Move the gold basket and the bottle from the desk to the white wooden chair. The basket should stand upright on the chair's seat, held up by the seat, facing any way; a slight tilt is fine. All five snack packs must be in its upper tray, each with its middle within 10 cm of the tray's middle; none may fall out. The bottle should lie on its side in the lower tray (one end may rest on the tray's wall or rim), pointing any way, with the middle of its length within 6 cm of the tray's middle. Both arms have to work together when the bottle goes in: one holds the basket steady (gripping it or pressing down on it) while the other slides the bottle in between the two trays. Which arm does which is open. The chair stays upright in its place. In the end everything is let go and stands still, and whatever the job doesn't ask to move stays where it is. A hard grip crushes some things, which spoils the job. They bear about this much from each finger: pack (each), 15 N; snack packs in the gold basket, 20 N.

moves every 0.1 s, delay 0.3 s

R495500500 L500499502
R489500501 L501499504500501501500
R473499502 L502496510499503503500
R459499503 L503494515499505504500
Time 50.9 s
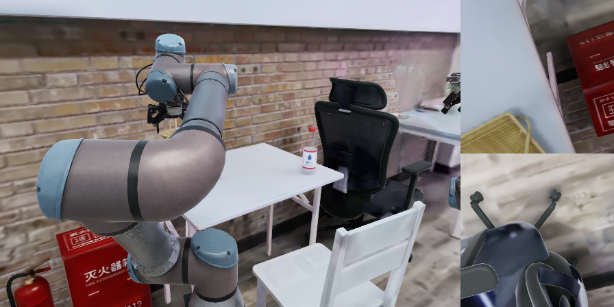C520 R739573578486588545404499472087 L451571496488588546403499475087

R438499504 L505490524498508507494
R421499505 L506488530497511509494
R406499506500499500493 L508485539497514511490
R396498507500499500493 L509482546496516513490
R390496507501499500491 L511479553495518515490
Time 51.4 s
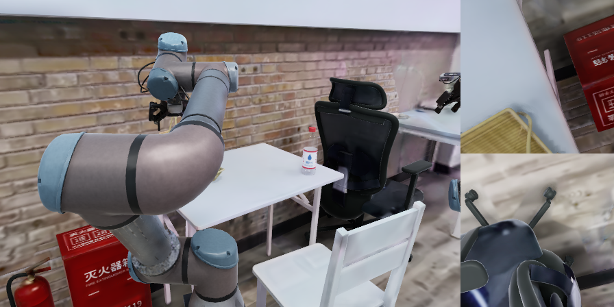C520 R730572579486588545404499472087 L452570499486588546402496478087

R387496507 L512477558495520516491
R385496507501499500493 L512476562495521517490
R385496507501499500495 L513475564495522518490
R384496506501499500495 L513475565494522519489
R384497506500499500495 L513475566494522519490
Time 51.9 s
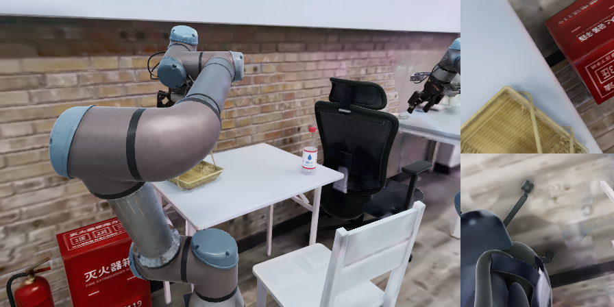C520 R696572581486588545404499471079 L455563515481588545402480498074

R384497506500499500495 L513475566494522519489
R384497506 L513475566494523519490
R384497506500499500494 L514475566494523519489
R384497506501500500495 L514474566494523518491
R384498506501500500494 L513475564495522518490
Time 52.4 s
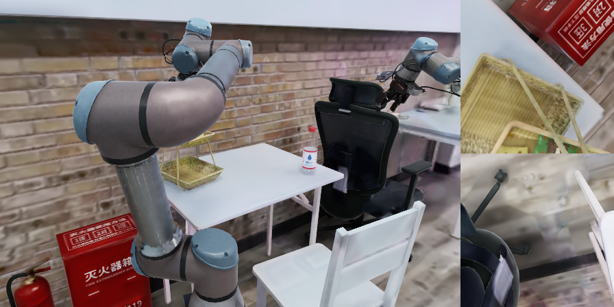C520 R662571583486589544404500470074 L458556534475586544410462521063

R385498506500500500495 L513476562495521517491
R386498506500499500495 L511479556495519516492
R388499506 L511481550496517514493
R400499505 L509484542496514512494
R410499504 L508486535497512510495
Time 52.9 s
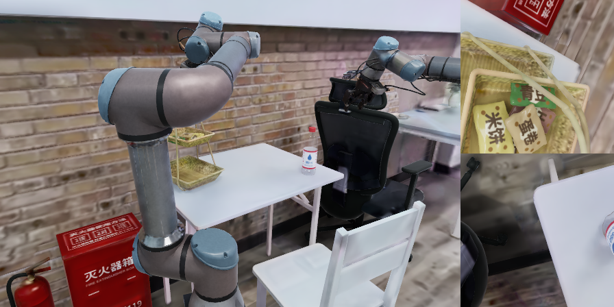C520 R631570585486588545405500470068 L462549552470584546424450541052

R431500503 L506490527498509508500
R448500502 L504492520498507506500
R467500501 L503495513499504504500
R480500501 L502497508499503502500
R489500500 L501499504
